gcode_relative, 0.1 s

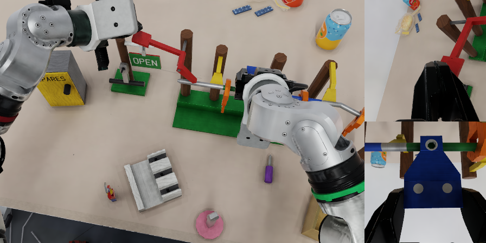R 409 -118 223, 78 3 -62, -4 100 0, 52. L 431 100 266, 67 -52 -53, -73 -33 -60, 0. Camera 75 -59 662, 45 10 -89, 22 -97 0

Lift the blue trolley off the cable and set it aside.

T1 G91 G1 X-9.0 Y-0.2 Z-0.5 A1.6 B1.0 C-1.4 S41.4
